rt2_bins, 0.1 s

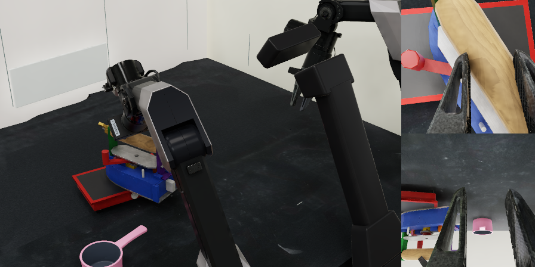R 318 -216 178, 4 44 -90, -100 7 -1, 31. L 482 181 181, 63 -29 -72, -30 -95 12, 34. Camera -491 881 843, 64 -60 -49, -68 -73 0

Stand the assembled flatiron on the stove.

0 128 128 128 128 128 128 170 127 128 131 126 131 130 104
